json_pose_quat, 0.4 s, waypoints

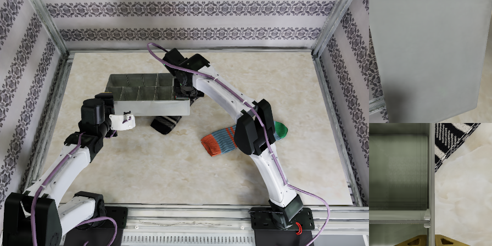R 414 0 134, 35 -1 -94, 0 -100 1, 3. L 331 277 150, 82 1 -58, -58 1 -82, 92. Camera -176 -5 966, 49 2 -87, 1 -100 -2
{"right": {"position": [0.414, 0.000, 0.134], "rotation": [0.005, 0.984, 0.003, 0.177], "gripper": 0.003}, "left": {"position": [0.331, 0.277, 0.150], "rotation": [0.329, -0.627, 0.630, -0.321], "gripper": 0.092}}

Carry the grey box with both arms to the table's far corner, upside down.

{"right": {"position": [0.413, 0.000, 0.134], "rotation": [0.006, 0.984, 0.006, 0.177], "gripper": 0.000}, "left": {"position": [0.368, 0.277, 0.108], "rotation": [0.350, -0.616, 0.617, -0.342], "gripper": 0.093}}
